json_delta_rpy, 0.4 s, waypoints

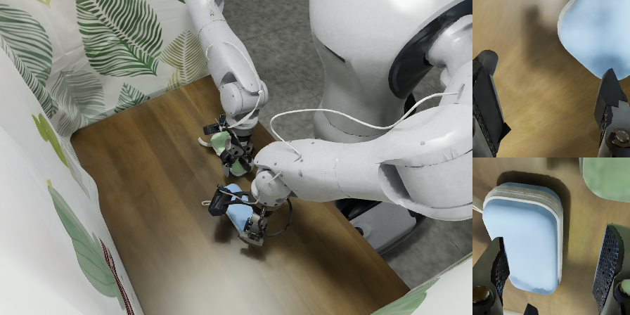R 340 -35 80, 22 18 -96, -97 -2 -23, 58. L 391 149 84, 21 2 -98, -72 -68 -17, 58. Camera 587 410 873, -28 -50 -82, -87 50 -1

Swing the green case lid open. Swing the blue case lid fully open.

{"right": {"position": {"x": -30.9, "y": -48.5, "z": 3.3}, "rotation": {"roll": -3.9, "pitch": -10.0, "yaw": -1.6}}, "left": {"position": {"x": -9.9, "y": -20.5, "z": -0.2}, "rotation": {"roll": 2.4, "pitch": -5.4, "yaw": -10.0}}}
